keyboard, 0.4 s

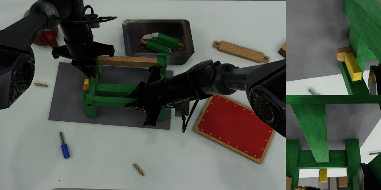R -26 868 360, -68 73 7, -9 1 -100, 14. L -126 855 439, 17 96 -24, 98 -19 -7, 6. Camera 955, 0 92 40, 100 0 0

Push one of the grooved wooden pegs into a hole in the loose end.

R> x14 L> w3 k1 e1 x6
